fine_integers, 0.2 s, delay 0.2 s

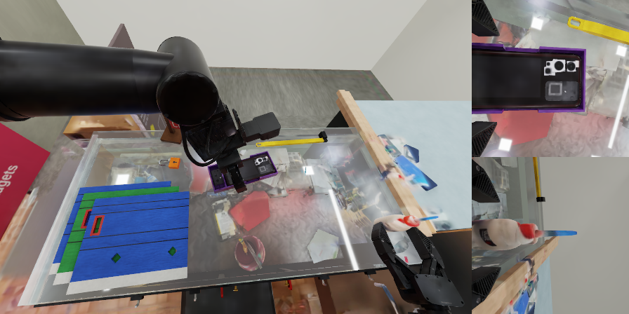R 198 -423 214, 97 -17 -17, -17 -99 0, 80. L 381 -28 178, 6 -26 -97, -97 -24 1, 101. Camera 164 26 656, 50 -10 -86, -8 -99 7
19809,-42270,21392,23144,-2037,19492,8034,38106,-2762,17753,23283,-18255,3046,10137

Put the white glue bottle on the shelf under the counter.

20803,-42427,21058,23166,-2025,19446,7621,38165,-2774,17766,23269,-18255,3073,10300
